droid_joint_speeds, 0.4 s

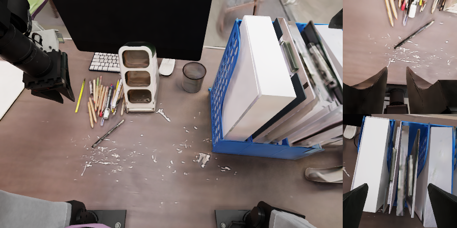R joints -16 75 117 -76 -14 -9, 272 -269 430, 85 1 -53, 2 -100 1, 87. L joints 11 96 94 -77 3 1, 306 281 193, 20 -2 -98, 17 -98 5, 27. Camera 55 -1 557, 48 0 -88, 0 -100 0

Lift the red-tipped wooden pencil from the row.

[0.00, 0.00, 0.00, 0.00, 0.00, 0.00, 0.00, -0.01, 0.61, -0.21, 0.50, -0.07, -0.34, 0.69]
